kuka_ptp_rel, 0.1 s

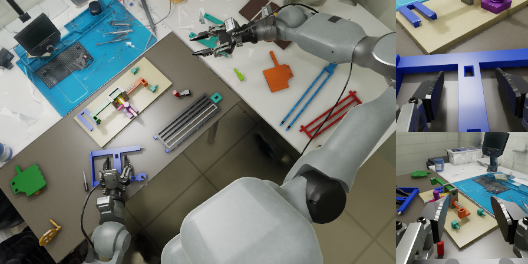R joints -115 -23 52 84 101 27 -59, 530 -235 213, 39 90 -17, 92 -40 0, 49. L joints 83 -26 -10 -133 -53 16 -22, 413 159 16, 78 -36 -51, -42 -91 0, 56. Camera 98 34 1074, 22 -14 -96, -55 -84 0

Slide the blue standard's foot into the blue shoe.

R: GRIP(49.8)
L: GRIP(52.2)
